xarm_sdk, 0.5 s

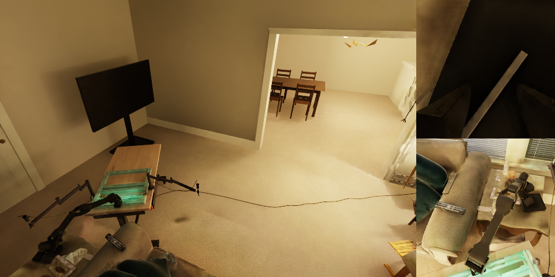R 375 -487 134, 0 -57 -82, -100 -1 1, 39. Camera 1518 727 1856, -86 8 -51, 10 100 0
arm.set_servo_cartesian([375.0, -487.2, 134.5, 179.3, -34.8, -88.9])
arm.set_gripper_position(390)

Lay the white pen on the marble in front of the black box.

arm.set_servo_cartesian([374.7, -488.6, 132.7, 179.3, -34.8, -88.5])
arm.set_gripper_position(182)
